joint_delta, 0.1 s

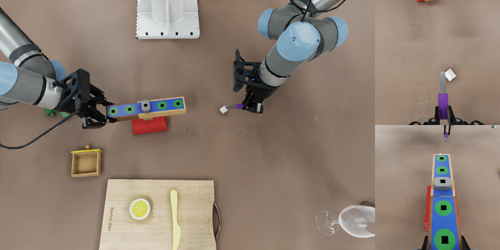R joints 46 -62 71 -18 138 -11, 499 -180 99, -7 64 -76, 99 11 0, 49. L joints -42 -115 -96 -103 -122 32, 480 244 94, -1 -12 -99, -100 7 1, 15. Camera 848 10 803, -39 5 -92, 5 100 4

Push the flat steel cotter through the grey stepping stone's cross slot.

R500500500500500500459 L508494495511510474485
